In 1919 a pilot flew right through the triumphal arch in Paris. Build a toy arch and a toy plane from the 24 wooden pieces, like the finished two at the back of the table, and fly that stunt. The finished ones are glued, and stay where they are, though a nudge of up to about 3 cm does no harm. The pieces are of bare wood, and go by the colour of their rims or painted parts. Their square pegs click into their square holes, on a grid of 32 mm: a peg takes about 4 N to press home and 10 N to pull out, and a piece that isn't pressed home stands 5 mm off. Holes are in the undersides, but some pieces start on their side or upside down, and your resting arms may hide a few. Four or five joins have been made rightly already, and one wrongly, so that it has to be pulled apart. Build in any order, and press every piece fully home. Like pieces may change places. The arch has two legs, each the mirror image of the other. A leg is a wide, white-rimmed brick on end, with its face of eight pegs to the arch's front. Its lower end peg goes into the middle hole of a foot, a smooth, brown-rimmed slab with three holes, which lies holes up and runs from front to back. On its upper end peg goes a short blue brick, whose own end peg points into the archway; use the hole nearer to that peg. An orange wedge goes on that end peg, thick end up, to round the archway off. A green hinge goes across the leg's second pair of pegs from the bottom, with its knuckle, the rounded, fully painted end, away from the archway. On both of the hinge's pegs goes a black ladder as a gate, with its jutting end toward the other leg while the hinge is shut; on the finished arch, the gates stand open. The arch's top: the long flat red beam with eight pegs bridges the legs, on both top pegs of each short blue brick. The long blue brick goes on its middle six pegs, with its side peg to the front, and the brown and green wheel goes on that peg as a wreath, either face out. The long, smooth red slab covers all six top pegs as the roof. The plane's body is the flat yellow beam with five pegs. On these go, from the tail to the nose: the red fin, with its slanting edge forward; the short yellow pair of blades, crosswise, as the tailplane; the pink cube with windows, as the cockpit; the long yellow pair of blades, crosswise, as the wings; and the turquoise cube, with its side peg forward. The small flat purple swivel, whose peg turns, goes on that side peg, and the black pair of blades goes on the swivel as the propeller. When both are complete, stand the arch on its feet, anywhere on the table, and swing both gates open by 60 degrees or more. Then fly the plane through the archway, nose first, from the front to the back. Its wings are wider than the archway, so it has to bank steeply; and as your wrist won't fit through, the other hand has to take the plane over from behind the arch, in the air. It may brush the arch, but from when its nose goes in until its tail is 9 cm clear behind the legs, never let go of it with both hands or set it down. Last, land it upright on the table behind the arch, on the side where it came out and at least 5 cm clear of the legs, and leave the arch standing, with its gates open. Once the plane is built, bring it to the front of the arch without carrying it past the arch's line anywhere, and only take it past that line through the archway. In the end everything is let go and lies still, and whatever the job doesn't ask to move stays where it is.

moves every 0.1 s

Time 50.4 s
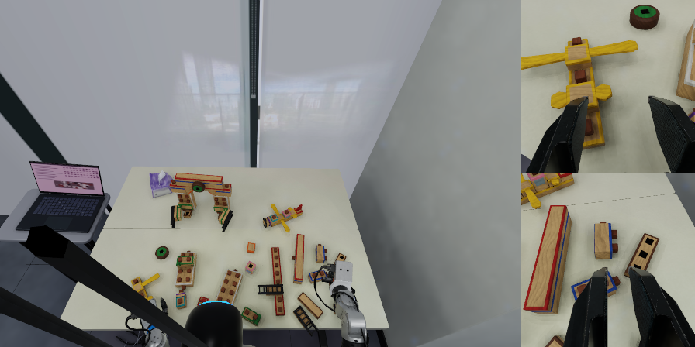C547 R569713339510556582599501487016e560699261 L413735320459546579590505544047e417712240

L528497519496522503500e478489521
L529498518497522503500
L529498517497522503500
L529498514497522504500
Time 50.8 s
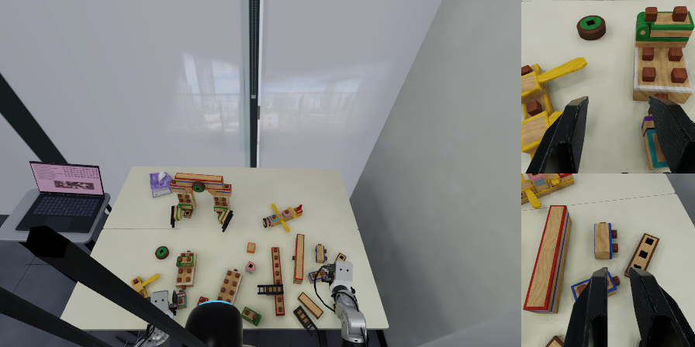C547 R569713339510556582599501487016e560699261 L424732328482546587598511514047e410709249

L529497513497522505500
L529497511497521505500
L529497509497521505500
L529497507496521506500e488485524
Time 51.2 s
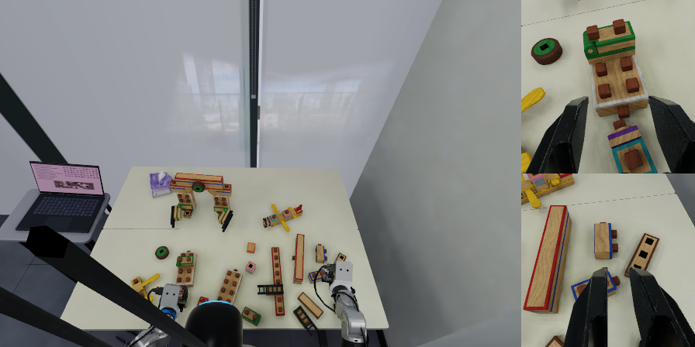C547 R569713339510556582599501487016e560699261 L434731332500547588598516491047e407707255

L528497506496522506500e489483524
L527498503496522507500
L525499501496520507500
L523498500496520508500
